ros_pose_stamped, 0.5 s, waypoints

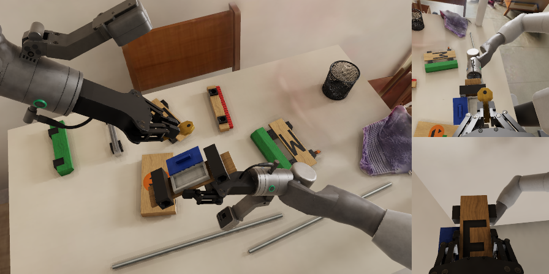R 361 -26 259, 16 92 37, -97 7 25, 46. L 375 -18 428, -22 -75 -62, -97 7 25, 8. Camera 121 20 811, 50 -18 -85, -33 -94 0
right_pose: {position: {x: 0.3609, y: -0.0258, z: 0.2587}, orientation: {x: -0.302, y: 0.475, z: 0.612, w: 0.555}}
right_gripper: {position: 0.0460}
left_pose: {position: {x: 0.3753, y: -0.0181, z: 0.4278}, orientation: {x: 0.650, y: -0.622, z: 0.202, w: 0.387}}
left_gripper: {position: 0.0082}

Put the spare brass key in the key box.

right_pose: {position: {x: 0.3608, y: -0.0256, z: 0.2587}, orientation: {x: -0.302, y: 0.474, z: 0.613, w: 0.555}}
right_gripper: {position: 0.0000}
left_pose: {position: {x: 0.3767, y: -0.0171, z: 0.3167}, orientation: {x: 0.652, y: -0.621, z: 0.203, w: 0.385}}
left_gripper: {position: 0.0000}
